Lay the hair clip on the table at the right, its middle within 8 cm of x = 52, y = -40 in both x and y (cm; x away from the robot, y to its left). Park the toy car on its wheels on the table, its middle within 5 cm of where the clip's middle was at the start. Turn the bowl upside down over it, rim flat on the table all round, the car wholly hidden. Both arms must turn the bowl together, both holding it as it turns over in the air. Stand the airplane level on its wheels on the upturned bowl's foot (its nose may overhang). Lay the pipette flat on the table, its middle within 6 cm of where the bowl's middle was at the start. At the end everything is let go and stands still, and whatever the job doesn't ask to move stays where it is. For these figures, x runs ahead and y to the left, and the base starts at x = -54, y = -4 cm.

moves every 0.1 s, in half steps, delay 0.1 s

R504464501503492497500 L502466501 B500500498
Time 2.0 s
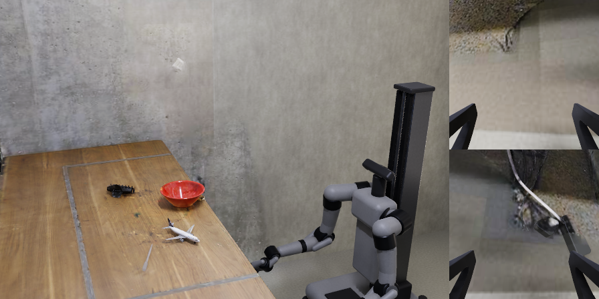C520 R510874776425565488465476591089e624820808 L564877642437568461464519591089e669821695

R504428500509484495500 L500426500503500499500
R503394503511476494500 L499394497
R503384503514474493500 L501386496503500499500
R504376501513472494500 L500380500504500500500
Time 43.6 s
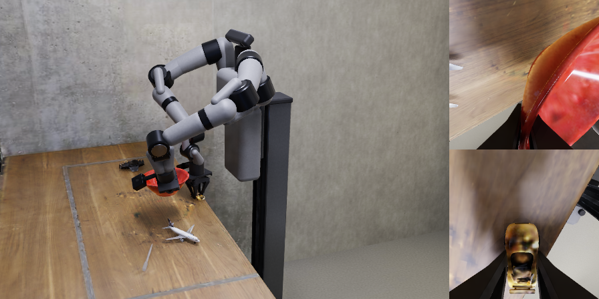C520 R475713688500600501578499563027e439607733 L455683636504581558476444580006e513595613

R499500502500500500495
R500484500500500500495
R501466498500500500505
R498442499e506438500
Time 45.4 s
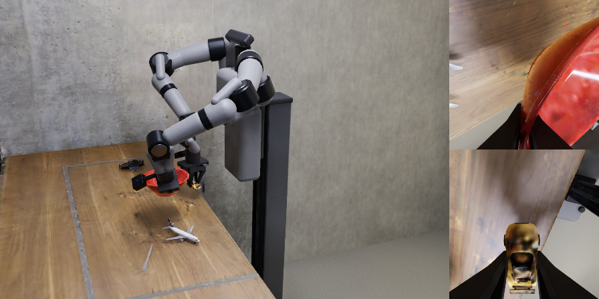C520 R468701688500600502585499553027e440595736 L455683636504581558476444580006e513595613

R442494505500524504500
R442494505502524505500
R435490507502530505500
R439492502500524506500
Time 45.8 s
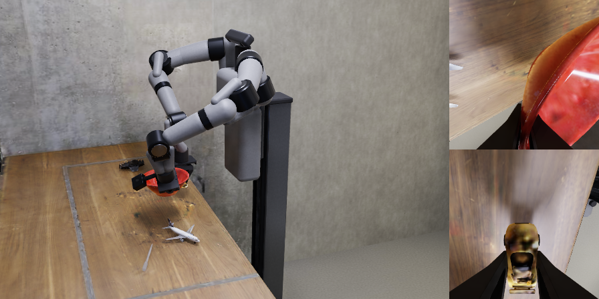C520 R458700689499600504593499538027e439594740 L455683636504581558476444580006e513595613

R439494508500524504500
R433492506500530504500
R441492503500524504500
R442496510502524505500
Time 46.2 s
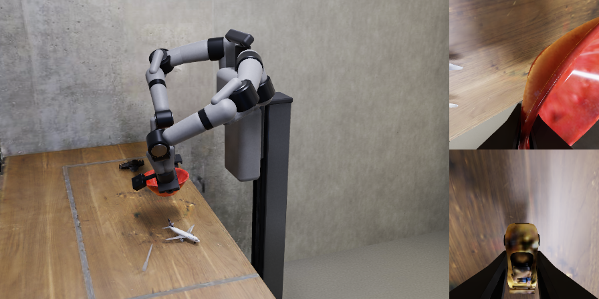C520 R444698690497600505598502518027e439593744 L455683636504581558476444580006e513595613

R437494507500530504500
R444494506500524504500
R442496511500526504500
R439498508499532502500
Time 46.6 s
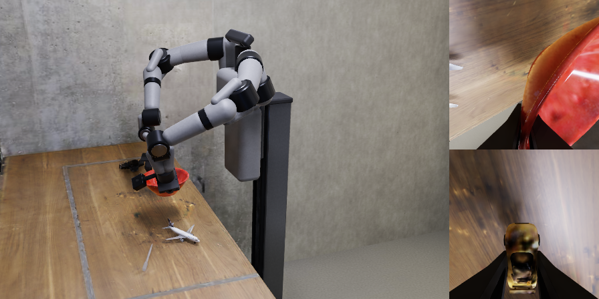C520 R435697691497600506600503502027e439593746 L455683636504581558476444580006e513595613

R448498505500524504500
R445500513500524504500
R441498509499530502500
R448498507499522502500
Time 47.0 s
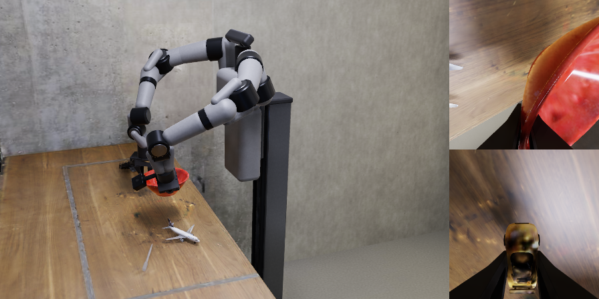C520 R422696692497600505598504479027e438594748 L455683636504581558476444580006e513595613

R451502509499524502500
R447504509499532502500
R431506512499538504500
R437508512497538501500
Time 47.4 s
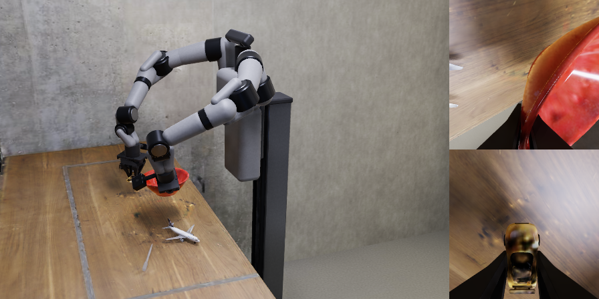C520 R410696695497600504591505458027e437596748 L455683636504581558476444580006e513595613

R446518511494538498500
R451526509494536498500
R468546505497526497500
R482564502499516497500
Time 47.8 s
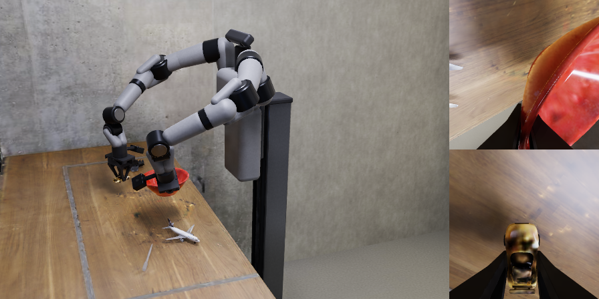C520 R401700697499600501578501438027e437600747 L455683636504581558476444580006e513595613

R499560497499506497500
R504544495
R501524492
R498514493
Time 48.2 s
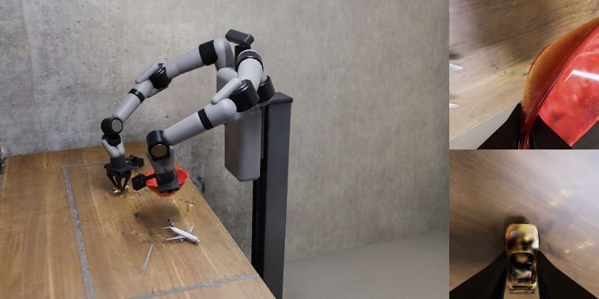C520 R399710698501600501575500434027e436608745 L455683636504581558476444580006e513595613

R502508494499500502520
R501504496499500502520
R498502499502500501513
hold
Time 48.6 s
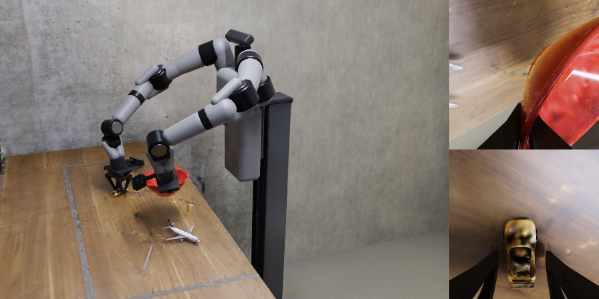C520 R399711697500600500575500434045e436609744 L455683636504581558476444580006e513595613

hold
hold
hold
R500484500
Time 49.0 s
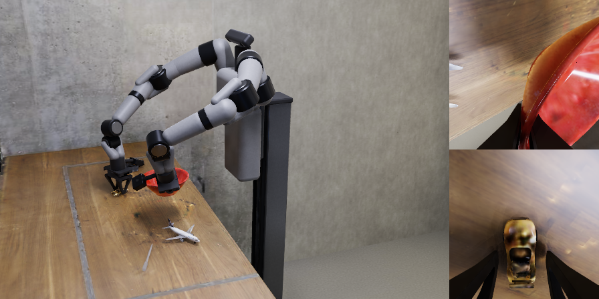C520 R399711696501600500575500434045e436608744 L455683636504581558476444580006e513595613

R500466500
R500442500
R490424503
R486446508
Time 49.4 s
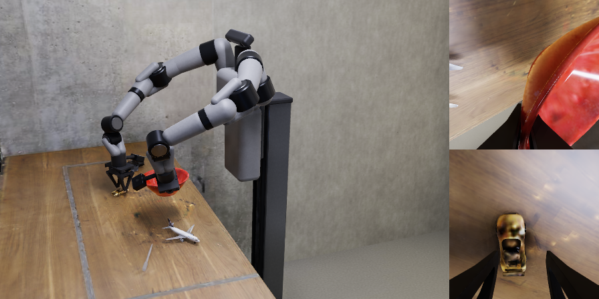C520 R401703695502600500575499434045e436605745 L455683636504581558476444580006e513595613

R490478505
R497496503
hold
hold
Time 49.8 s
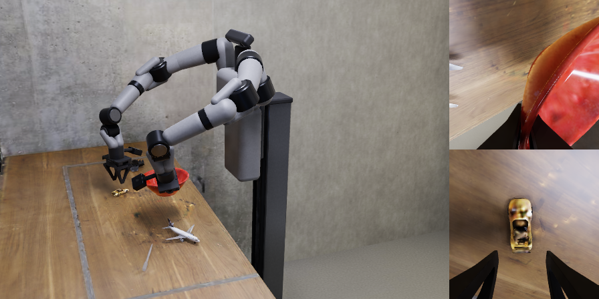C520 R399700695500600500575500434045e436601746 L455683636504581558476444580006e513595613

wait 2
R516498504498508493540 L501498503
R528496505496518488540 L500496506499502502500
R539494509497526481531 L499494508499504502500
R543492511498530478512 L498490510
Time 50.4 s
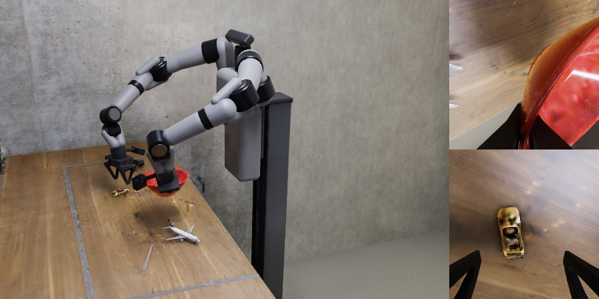C520 R404700695507600498569494428082e436601748 L455683637504581558477444580006e513594613

R544488509499530476500 L501492509499506502500
R545488507499530476500 L500490511499506502500
R542486508499530474500 L501490513499506502500
R538484508499530474500 L500490511
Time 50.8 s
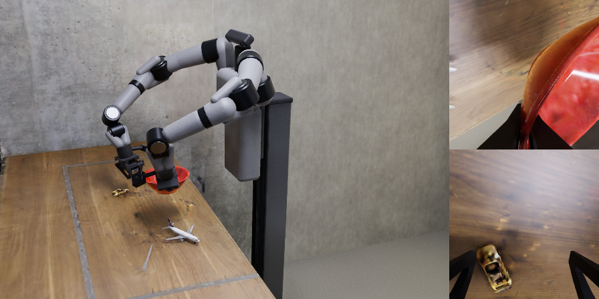C520 R416699697528596492546479414089e437601752 L455681639505582557481444581006e513594613

R535486505499528474500 L499490513499506502500
R532486511499528474500 L501490513499506502500
R532486511499528474500 L500490515499508502500
R535488509502528473500 L499488513499508502500
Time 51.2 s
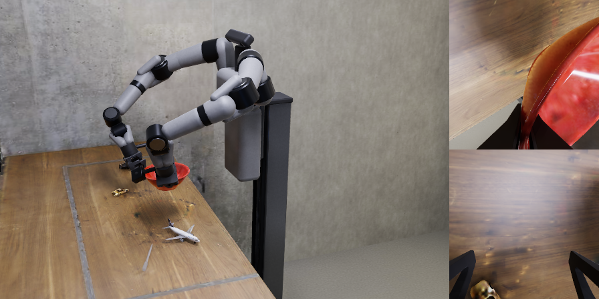C520 R424696697545588484523471407089e437601754 L454679641506581558484444581006e513593614

R532488506503526471500 L501490513499508502500
R530486505503526471500 L500486517499508502500e497482507
R528486507503526471500 L499486519499508504500e497482507
R531490510504526469500 L495484519500508504500
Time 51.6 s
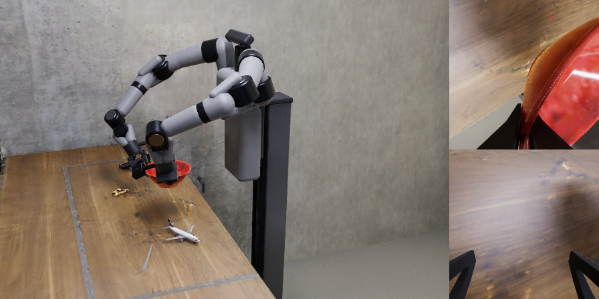C520 R431693697559577476499471404089e438601757 L455678644508582556488444582006e513591614

R529488507504526469500 L495486517500508504500
R529490509504524467500 L497486518501508503500
R527488508504524467500 L496484520501508503500
R530490505504522467500 L497484518501508503500
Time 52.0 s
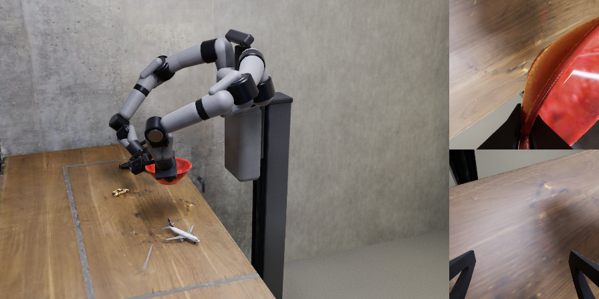C520 R436691698569565467478475406089e438603760 L454676646508582556493444583006e513590615

R528488507504522467500 L498484516501508503500
R526488506505522465500e506518535 L500486517501506503500
R525490508506520464500e508520535 L499486519501506503500
R523490507506522464500 L498488516501506503500
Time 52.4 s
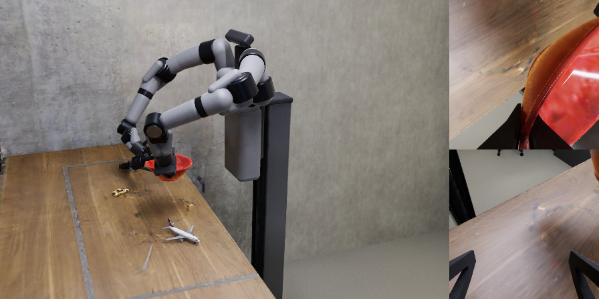C520 R443688700578546457458487410089e440606766 L454674649509583556498444583006e513589615

R518486503503522465500 L500490515501506503500
R520484504503520465500 L500490515499506502500
R521488506506520464500 L499488514499506502500e495484507
R519486505503518465500 L497490512499506502500
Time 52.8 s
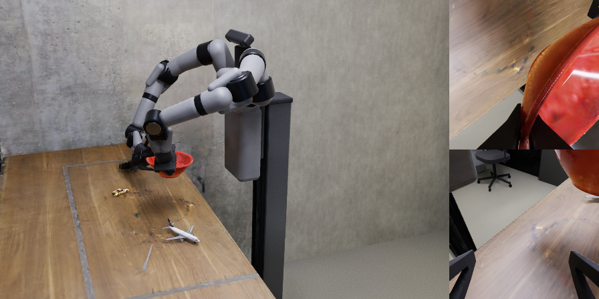C520 R446685699579526445443501418089e441610771 L454672651510583555501445583006e512588616

R517488507503518465500 L497490514501506503500
R517490507506518464500 L497490512500506504500
R517488505505518461500 L497488514500506504500
R516486504505518461500 L496486516
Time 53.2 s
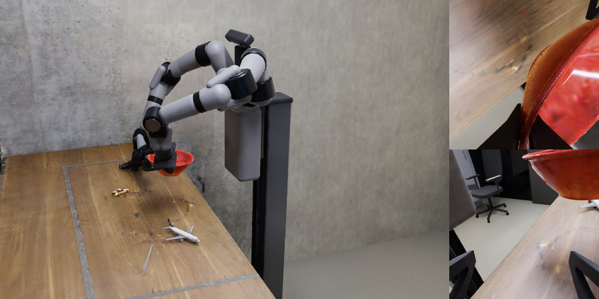C520 R449682699577510437436516425089e443612775 L454671653511583554505445583006e512586616

R515488506504518463500 L496488511501504503500
R515488506504516463500e515512532 L497490512
R513488505504516463500e517514533 L499492513501506503500
R509488504503518460500 L497490512501506503500
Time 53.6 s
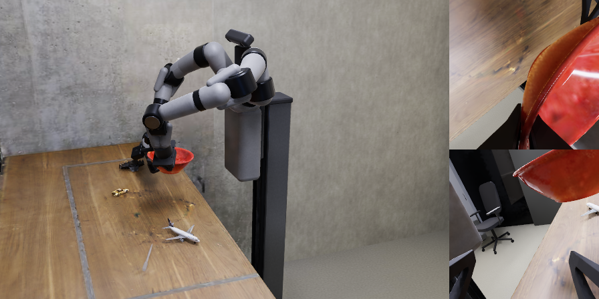C520 R452680700569492428435536433089e445614780 L454670654511583554507445583006e512586617

R506486502502518462500 L497490512
R507486503502516462500 L499490513501504503500
R510488502502514462500 L500492511e497486507
R506488502502516462500 L500492511499504502500e496486509
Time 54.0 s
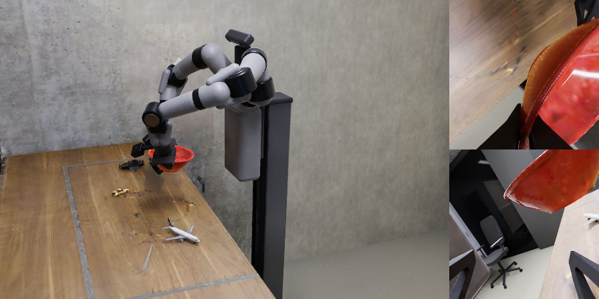C520 R453676700554474420440555442089e448616785 L454668656512583554510444583006e512585617

R507490503501514460500 L498492510
R507490503501514460500 L497492507499504502500
R508490501500514461500e518512524 L500492506
R509490499498512461500e520514525 L499494508
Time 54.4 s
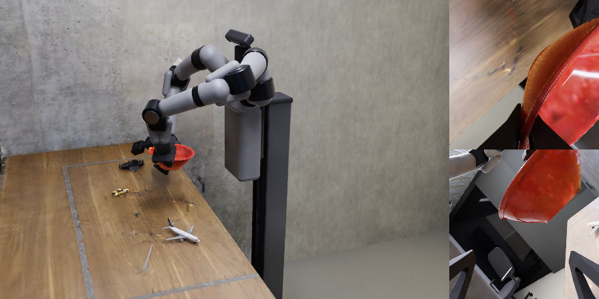C520 R454674700539463416450568447089e450617788 L453668657512583554512445583006e511584618

R504494500499514459500 L499494508502504501500
R501492498498514461500 L501494509499506502500
R501490496496514462500 L501492509
R502492494496512462500 L503494510
